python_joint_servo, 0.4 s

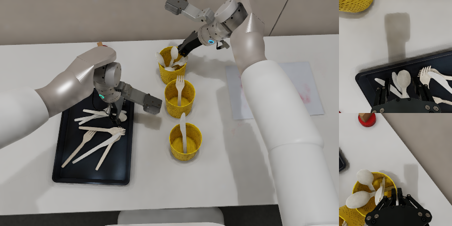R joints 81 -3 -100 -9 55 26 55, 670 -54 104, 27 47 -84, 85 -53 -2, 4. L joints -90 25 119 -71 -27 27 -58, 486 139 30, 0 -1 -100, -97 23 0, 49. Camera 149 -10 852, 38 -1 -93, -3 -100 0
right.servo_j([1.417, -0.046, -1.744, -0.160, 0.962, 0.449, 0.968])
right.gripper.move(0.004)
left.servo_j([-1.576, 0.437, 2.074, -1.247, -0.469, 0.471, -1.016])
left.gripper.move(0.049)

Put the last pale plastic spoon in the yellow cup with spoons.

right.gripper.move(0.000)
left.servo_j([-1.556, 0.430, 2.080, -1.232, -0.465, 0.463, -1.003])
left.gripper.move(0.050)
